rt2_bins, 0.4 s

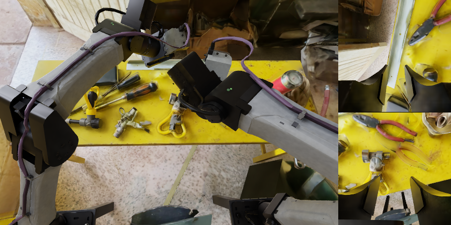R 323 -125 141, 61 -19 -77, -30 -95 0, 62. L 518 -6 114, 41 -54 -73, -91 -17 -39, 33. Camera 96 -5 613, 38 -4 -92, -5 -100 3

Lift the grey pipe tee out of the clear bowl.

0 137 96 144 135 138 136 73 115 110 136 109 133 148 155
